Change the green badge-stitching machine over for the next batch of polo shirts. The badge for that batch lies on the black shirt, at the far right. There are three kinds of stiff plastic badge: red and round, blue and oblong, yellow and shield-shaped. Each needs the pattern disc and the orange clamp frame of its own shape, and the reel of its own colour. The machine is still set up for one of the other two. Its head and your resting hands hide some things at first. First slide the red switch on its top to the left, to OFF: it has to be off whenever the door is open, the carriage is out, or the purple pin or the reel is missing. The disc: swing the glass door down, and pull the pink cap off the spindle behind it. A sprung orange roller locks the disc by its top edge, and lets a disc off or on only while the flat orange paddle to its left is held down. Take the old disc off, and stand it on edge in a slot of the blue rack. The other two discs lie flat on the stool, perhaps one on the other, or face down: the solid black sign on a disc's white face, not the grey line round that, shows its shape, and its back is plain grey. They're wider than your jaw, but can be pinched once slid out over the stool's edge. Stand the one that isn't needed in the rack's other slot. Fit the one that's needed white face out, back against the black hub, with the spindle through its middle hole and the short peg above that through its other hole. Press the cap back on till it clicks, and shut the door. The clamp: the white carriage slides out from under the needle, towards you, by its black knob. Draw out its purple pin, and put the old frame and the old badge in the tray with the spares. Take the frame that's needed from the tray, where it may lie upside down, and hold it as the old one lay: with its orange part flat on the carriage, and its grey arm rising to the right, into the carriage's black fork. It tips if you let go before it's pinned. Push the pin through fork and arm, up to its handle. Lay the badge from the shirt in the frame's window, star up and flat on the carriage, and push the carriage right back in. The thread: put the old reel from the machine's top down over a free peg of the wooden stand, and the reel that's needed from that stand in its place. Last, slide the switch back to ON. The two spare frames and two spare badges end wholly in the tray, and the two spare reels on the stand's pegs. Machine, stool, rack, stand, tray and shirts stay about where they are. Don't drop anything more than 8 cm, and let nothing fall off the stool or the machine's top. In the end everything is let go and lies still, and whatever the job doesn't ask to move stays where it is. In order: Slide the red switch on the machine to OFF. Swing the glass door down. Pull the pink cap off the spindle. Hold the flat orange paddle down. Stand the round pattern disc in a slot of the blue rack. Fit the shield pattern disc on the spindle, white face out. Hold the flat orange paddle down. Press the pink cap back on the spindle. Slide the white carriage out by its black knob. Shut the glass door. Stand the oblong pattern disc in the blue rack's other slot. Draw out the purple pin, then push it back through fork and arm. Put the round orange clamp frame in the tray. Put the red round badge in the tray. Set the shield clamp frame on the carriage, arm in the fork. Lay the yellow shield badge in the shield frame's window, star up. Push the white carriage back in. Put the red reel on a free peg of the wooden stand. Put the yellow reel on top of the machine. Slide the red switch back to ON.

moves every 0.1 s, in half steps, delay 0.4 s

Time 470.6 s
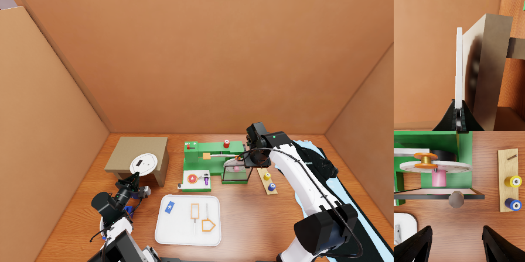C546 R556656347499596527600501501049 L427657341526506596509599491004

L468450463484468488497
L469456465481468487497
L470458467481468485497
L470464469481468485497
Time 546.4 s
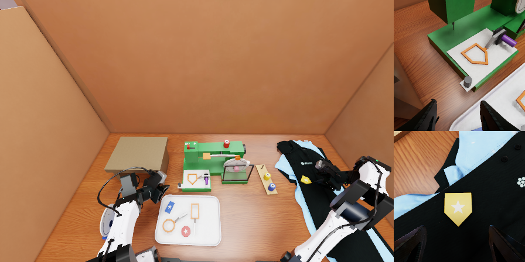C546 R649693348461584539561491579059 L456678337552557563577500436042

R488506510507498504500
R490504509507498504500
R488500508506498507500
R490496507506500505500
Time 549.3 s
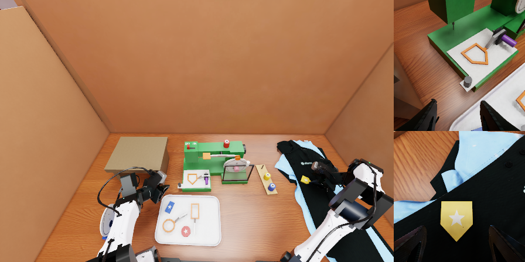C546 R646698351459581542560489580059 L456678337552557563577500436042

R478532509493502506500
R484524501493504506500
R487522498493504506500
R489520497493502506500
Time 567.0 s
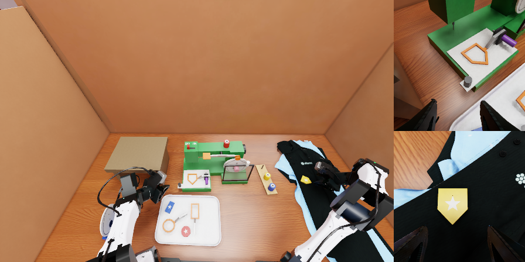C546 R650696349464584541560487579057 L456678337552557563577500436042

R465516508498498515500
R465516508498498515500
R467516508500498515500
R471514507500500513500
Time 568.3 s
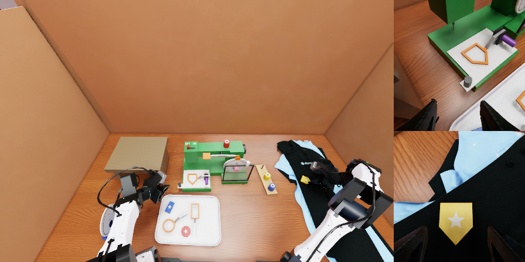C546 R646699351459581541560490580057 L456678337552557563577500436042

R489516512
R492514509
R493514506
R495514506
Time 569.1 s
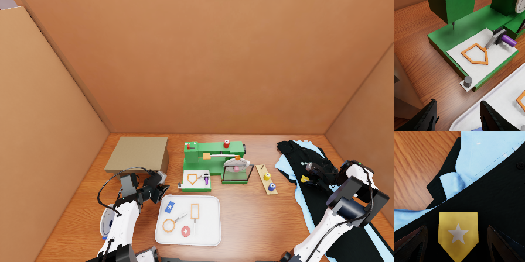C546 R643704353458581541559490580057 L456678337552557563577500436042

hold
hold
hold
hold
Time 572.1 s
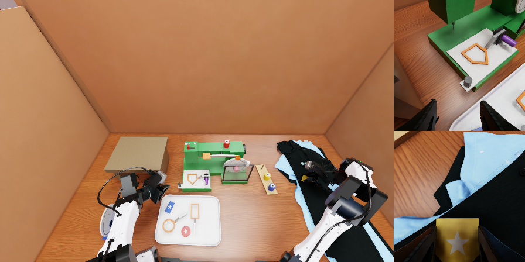C546 R641701353456581538561496579039 L456678337552557563577500436042

R510466507508500491490
R507470504507500494490
R506474505505500494490
R505484503
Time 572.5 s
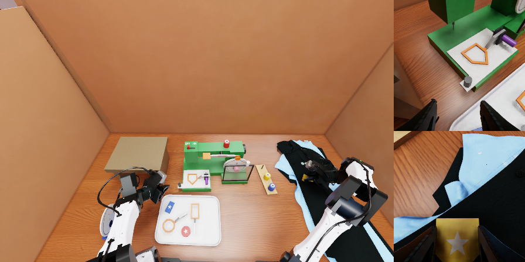C546 R641700353456581539561495579039 L456678337552557563577500436042

R502494501
hold
hold
hold
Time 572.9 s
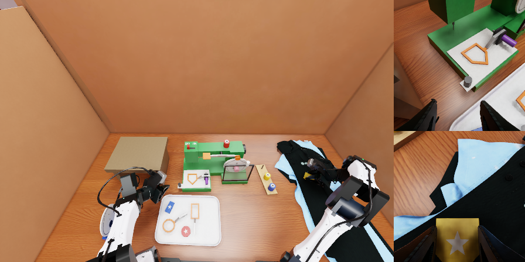C546 R642696354459581541560491579039 L456678337552557563577500436042

hold
R472500489499504502490
R442496480497508505490
R441496478494508508490
R434488480494510508490
R429492479496512507490
R413488473495516510490
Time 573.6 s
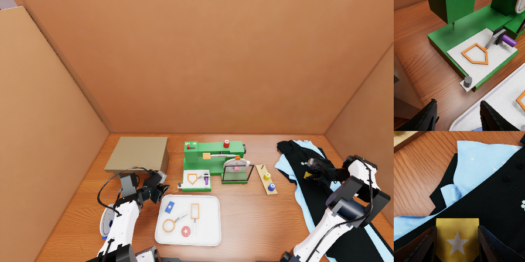C546 R641695354459581542561490579039 L456678337552557563577500436042

R436492481495512510490
R436494481495514510490
R431500477495516510490
R412498472491518511490
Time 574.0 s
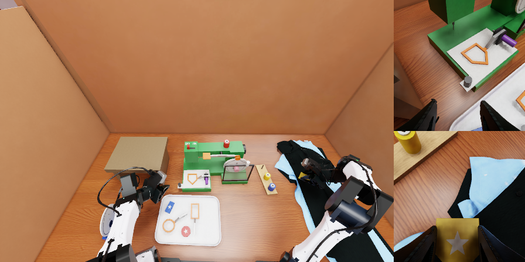C546 R631691351461581544564490576039 L456678337552557563577500436042

R409492475493518510490
R411494474492520509490
R412502470490520509490
R414506469488522510490
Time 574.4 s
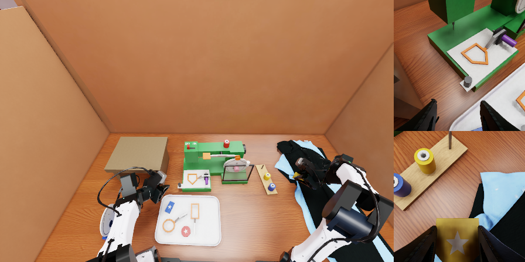C546 R620687349463581546568490573039 L456678337552557563577500436042

R414510471488522510490
R417512472488524510490
R417514472488524510490
R419516472488524510490
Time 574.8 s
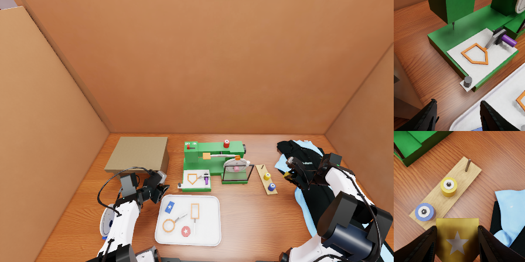C546 R605681347465579550572489568039 L456678337552557563577500436042

R421518473488524508490
R422522475488526508490
R424524476487528506490
R428526475485528506490
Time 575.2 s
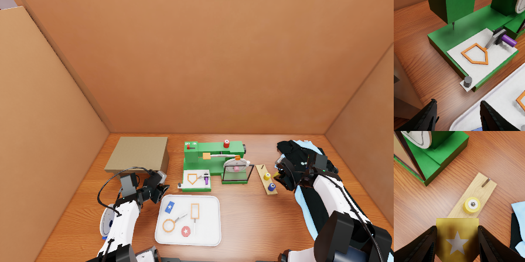C546 R590677345467578553577489563039 L456678337552557563577500436042

R431530477485530506490
R432532480487530504490
R434532482488530501490
R438532489490532501490
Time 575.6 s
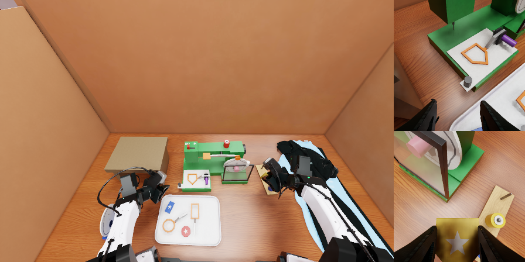C546 R575675342469577556581491558039 L456678337552557563577500436042

R440532493490532501490
R441532497490534501490
R442528500492534500490
R442526507496534499490
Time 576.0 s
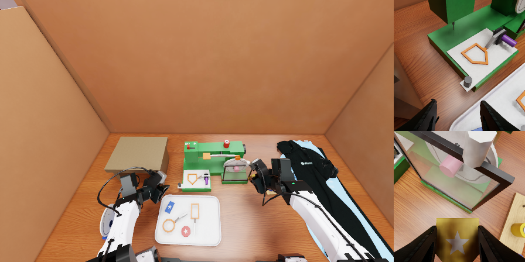C546 R559674340471577557585493552039 L456678337552557563577500436042

R440520516498534499490
R463512521499530498490
R459510524502528499490
R450516523502528499490
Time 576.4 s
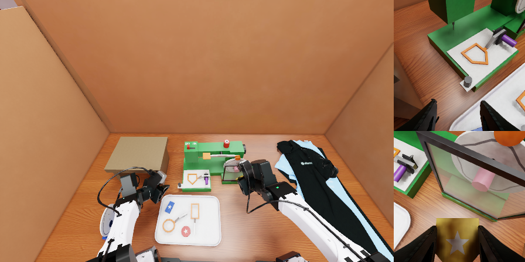C546 R544674339473577558589496546039 L456678337552557563577500436042

R431522520500528500490
R458520519499524498490
R460522520501526498490
R450526523501526496490
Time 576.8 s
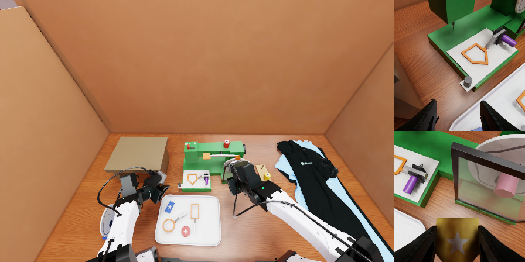C546 R534675339478578559593497538039 L456678337552557563577500436042

R433534522501526496490
R434540524499528496490
R436540525501530496490
R436540529503530497490
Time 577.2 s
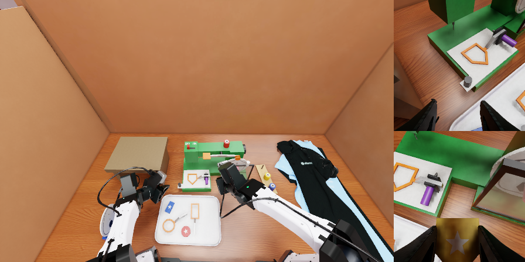C546 R523676340481577560595499531039 L456678337552557563577500436042

R461534524503524495490
R464538525503524495490
R457540529503524495490
R437548535503524495490
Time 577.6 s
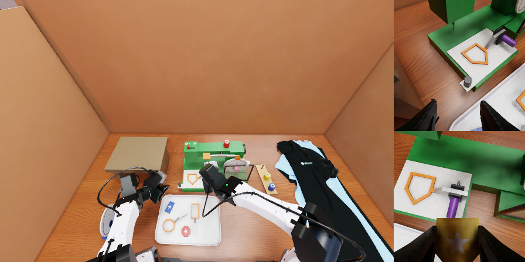C546 R508679342486578561597500523039 L456678337552557563577500436042

R463546523502520493490
R467548529503522495490
R467546530503522495490
R458550535505520494490
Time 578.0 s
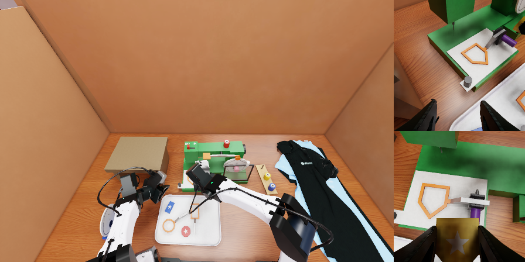C546 R498682345490578562599500515039 L456678337552557563577500436042

R477550521502516493490
R495550524502514493490
R504548528504512493490
R505550532504510493490
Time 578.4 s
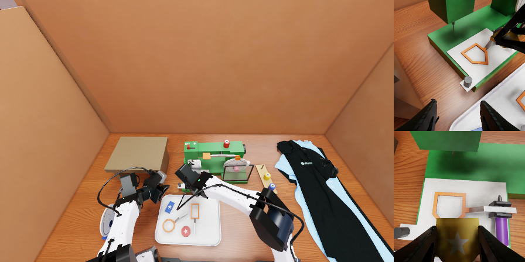C546 R490685349494578562600502508039 L456678337552557563577500436042

R507554529504510493490
R508550529504508493490
R512540526504508493490
R514538525504508493490
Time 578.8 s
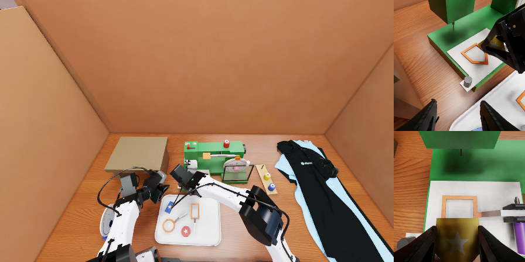C546 R486689351496578563600502504039 L456678337552557563577500436042

R513538530504506493490
R513542531504506493490
R516546533502506493490
R519542528502506491490
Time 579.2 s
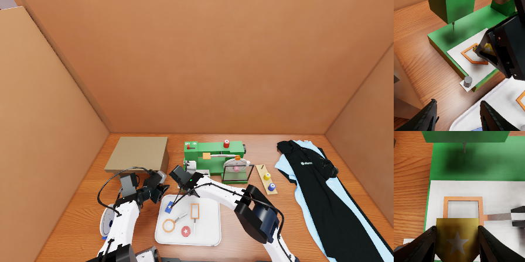C546 R485692352496578563600502504039 L456678337552557563577500436042

R519538523502506491490
R516534520502504491490
R516534520502504491490
R518534520502504491490
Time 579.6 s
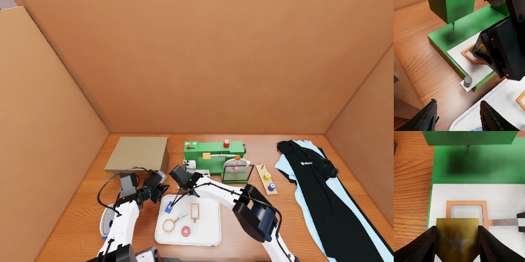C546 R484693354495577564600504503039 L456678337552557563577500436042

R518534520502504491490
R519530515500504492490
R513520509500504494490
R506506505
hold
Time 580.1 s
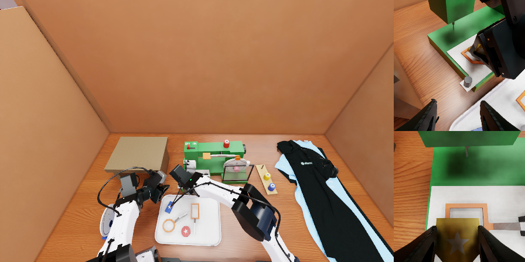C546 R484695355496577564600504503039 L456678337552557563577500436042

hold
hold
hold
R500506500
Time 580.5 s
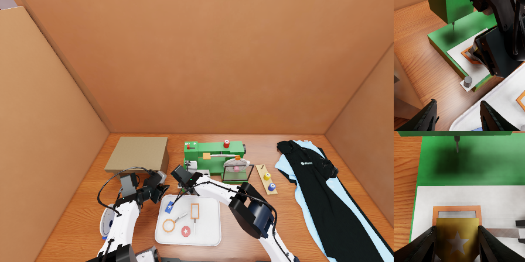C546 R486698357499577564600500501039 L456678337552557563577500436042

R501512502499498498490
R504520501
R506522500
R505520503
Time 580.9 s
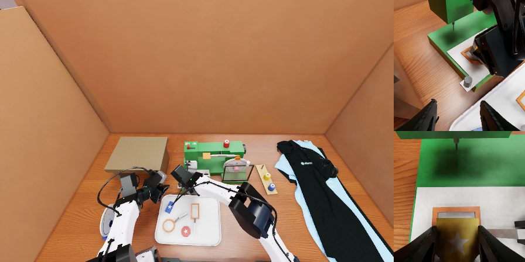C546 R486698357499576564600500501039 L456678337552557563577500436042

R504518507499498498490
R502514508
R504510505
R504508501
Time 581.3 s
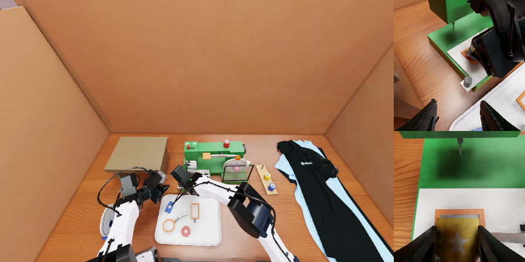C546 R485699357499576565600500501039 L456678337552557563577500436042

R502506499
R502504499
R502504499
R502504499
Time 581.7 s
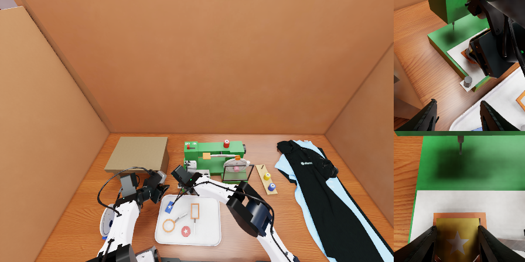C546 R485700359499576565600500502039 L456678337552557563577500436042

R502504499
R502504499
R501504498
hold
hold
hold
hold
R499502496
R498502492
R498502494
R498502494
R498502494
R498502494
R498502494
R498502494
R498502494
R498502494
R501502496
R501502498
R501502498
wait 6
R503514497498500499490
R505526496497500497490
R505524496
R503520497
R502514499498500499514
R502506499498500501509
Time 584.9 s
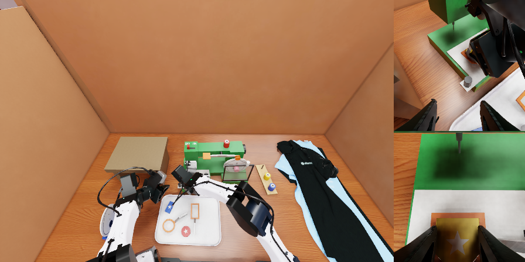C546 R486701359499576565600500502039 L456678337552557563577500436042

R500506500
R499506498
R499506498
R499506498
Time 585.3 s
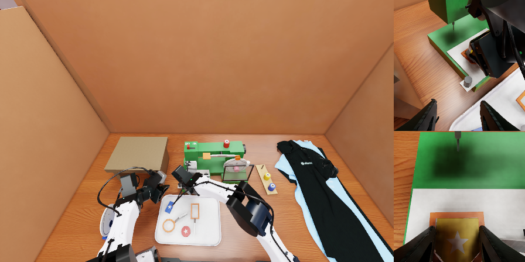C546 R486701359499576565600500502046 L456678337552557563577500436042

R498492501501500502500
R496476501504500505500
R495470504504498507500
R495462504504498507500
R495450489504498505500
R495438476503498503500
R489404468504498507500
R479372464510498512500
R479382477510500514500
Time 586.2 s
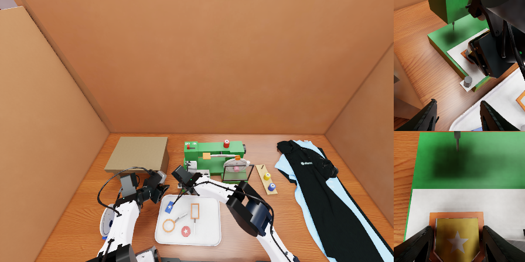C546 R486701358499576565600500501048 L456678337552557563577500436042

R483404491512502513500
R489430499512502511500
R496444499509502508500
R496446495508502506500
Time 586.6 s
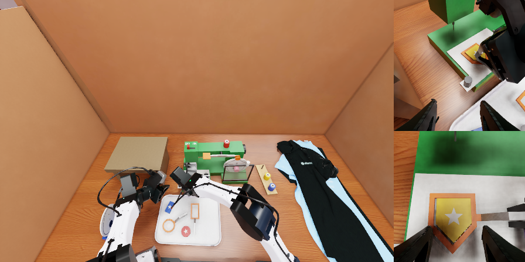C546 R487696352501579561600496503048 L456678337552557563577500436042

R495446497508502506500
R492444500511502509500
R491442505511500509500
R492442507511500509500
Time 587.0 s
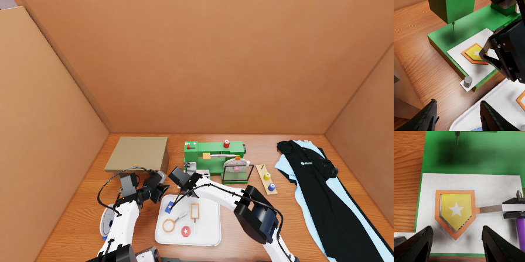C546 R487693350501579561600496502048 L456678337552557563577500436042

R492442507511500509500
R492444507511500509500
R492450507509500508500
R493468504506500507500
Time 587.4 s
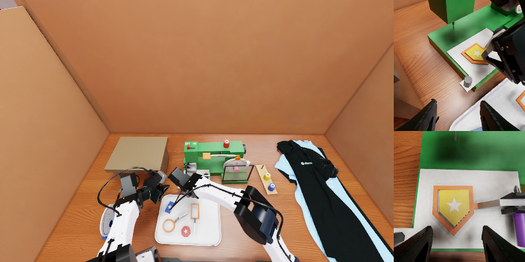C546 R487693349502580561600495502048 L456678337552557563577500436042

R493486504
R495494504
R495496504
R495496504
